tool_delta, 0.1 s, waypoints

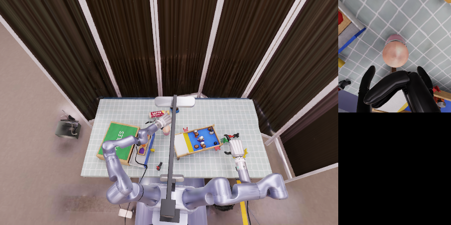R 363 1123 423, -63 66 41, -6 -56 83, 101, tips -39 70 134, -47 157 135, -43 80 79, -55 82 65, -70 76 55. L -32 1213 609, 13 98 -16, 77 1 64, 77, tips 33 79 129, 50 141 140, 44 69 83, 55 73 67, 70 70 57. Camera 1348, -1 86 51, 100 1 0

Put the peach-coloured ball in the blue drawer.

L501502500499500501507t500501499i500500500
